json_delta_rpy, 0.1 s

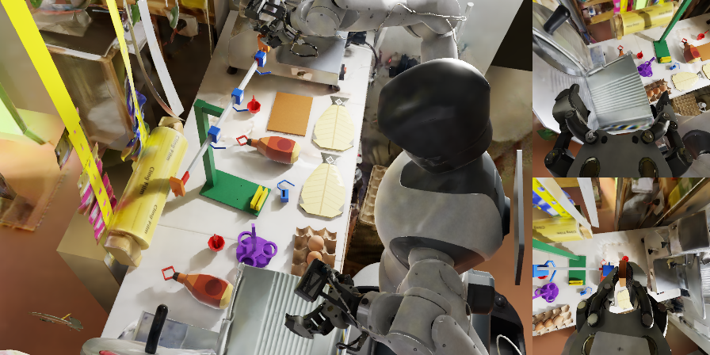R 511 -309 422, 69 -22 -69, -13 -97 18, 12. L 254 348 399, 78 -22 -58, -26 -97 2, 121. Camera 239 700 1335, 14 -53 -84, -97 -26 1

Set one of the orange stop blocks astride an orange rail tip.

{"right": {"position": {"x": -0.2, "y": -0.2, "z": -1.3}, "rotation": {"roll": -0.2, "pitch": -0.1, "yaw": -0.1}, "grip": 0.00}}
